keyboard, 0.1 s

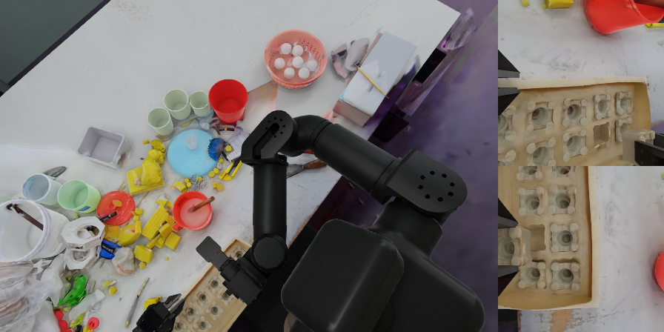R -22 928 -45, -2 100 -2, 67 3 74, 38. L -206 985 -113, 43 77 47, 74 0 -67, 10. Camera 1071, 0 96 29, 100 0 0

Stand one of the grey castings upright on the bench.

R> d13 w19 x12 L> x10
